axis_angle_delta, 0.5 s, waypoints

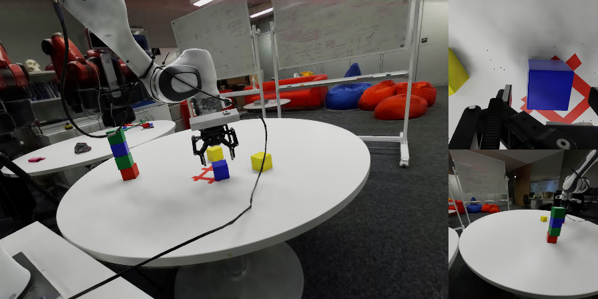R 553 -149 52, 0 0 -100, -66 75 0, 87. Camera 40 -568 319, 76 57 -32, 54 -82 -17

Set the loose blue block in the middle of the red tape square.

position: -0.2 0.0 -2.4; rotation: -0.71 0.58 -0.40 0.3
